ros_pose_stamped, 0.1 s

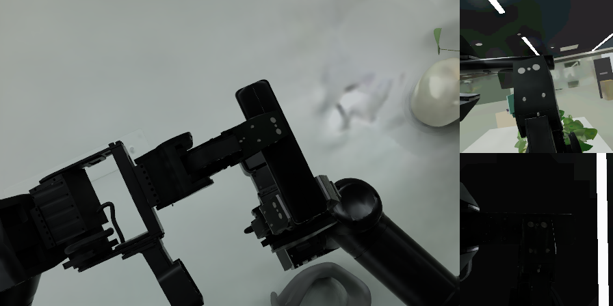R 267 -70 524, 4 0 100, 0 100 0, 37. L 345 -72 532, 0 -100 0, 18 0 -98, 35. Camera 212 37 1089, 22 -11 -97, -43 -90 0
right_pose: {position: {x: 0.2671, y: -0.0702, z: 0.5238}, orientation: {x: -0.002, y: 0.022, z: 0.001, w: 1.000}}
right_gripper: {position: 0.0367}
left_pose: {position: {x: 0.3451, y: -0.0716, z: 0.5319}, orientation: {x: 0.063, y: 0.703, z: -0.705, w: 0.066}}
left_gripper: {position: 0.0354}

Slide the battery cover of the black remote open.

right_pose: {position: {x: 0.2671, y: -0.0701, z: 0.5240}, orientation: {x: -0.002, y: 0.021, z: 0.001, w: 1.000}}
right_gripper: {position: 0.0000}
left_pose: {position: {x: 0.3535, y: -0.0716, z: 0.5285}, orientation: {x: 0.063, y: 0.704, z: -0.704, w: 0.065}}
left_gripper: {position: 0.0352}
